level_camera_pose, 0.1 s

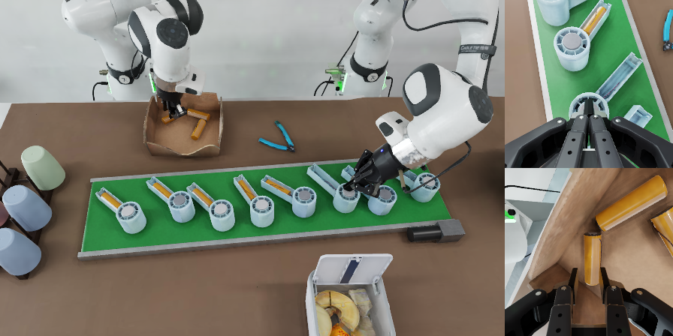R -228 833 821, -19 95 24, 58 31 -75, 28. L 252 774 519, -47 88 6, 12 0 99, 0. Camera 880, 2 80 59, 100 -2 0
R443708455481595524558531425028 L563694380453588506512500599000

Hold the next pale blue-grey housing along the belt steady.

R443711456481595525558531425028 L563696380453588506512500599000
